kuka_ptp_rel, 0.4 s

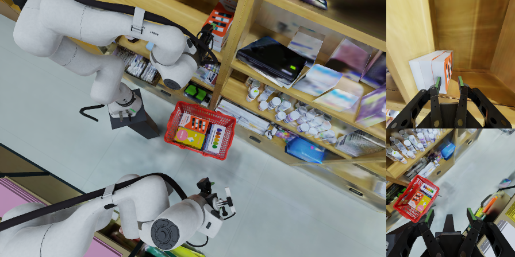R joints -3 -63 -7 -160 -3 126 -5, 348 -354 40, 48 0 -88, 1 -100 1, 90. L joints -29 -26 8 -143 95 114 156, 535 325 117, 70 69 -18, 12 13 98, 52. Camera 287 -230 782, 6 22 -97, 96 -27 0

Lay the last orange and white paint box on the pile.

R: GRIP(90.8)
L: PTP_REL {A1 -1.65, A2 -2.17, A3 -3.82, A4 -2.01, A5 -3.98, A6 -4.05, A7 0.41}
L: GRIP(33.3)
